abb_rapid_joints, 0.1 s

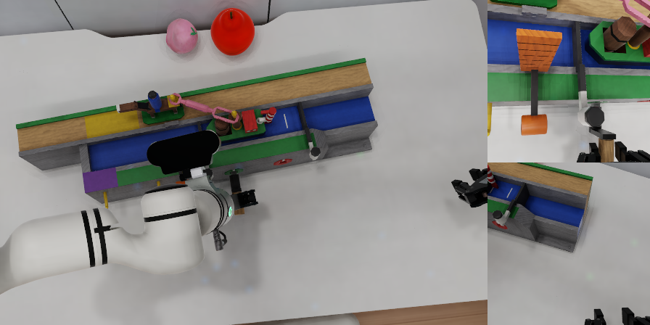R joints 6 53 -108 -120 70 61 14, 291 -315 171, 32 14 -94, 41 -91 0, 28. L joints -60 -92 152 94 128 58 87, 318 42 82, 21 -22 -95, 8 -97 24, 25. Camera 165 48 932, 25 -3 -97, -12 -99 0
T_ROB_R: MoveAbsJ [6.4,53.3,-108.0,-119.5,69.5,61.3,14.4], vmax, fine, tool0;
T_ROB_R: g_MoveTo 27.8;
T_ROB_L: MoveAbsJ [-60.4,-91.9,152.2,93.6,128.4,57.8,87.1], vmax, fine, tool0;
T_ROB_L: g_MoveTo 24.8;

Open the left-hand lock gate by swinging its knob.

T_ROB_R: g_MoveTo 27.5;
T_ROB_L: MoveAbsJ [-61.1,-89.1,150.8,98.2,127.0,59.9,86.0], vmax, fine, tool0;
T_ROB_L: g_MoveTo 24.4;
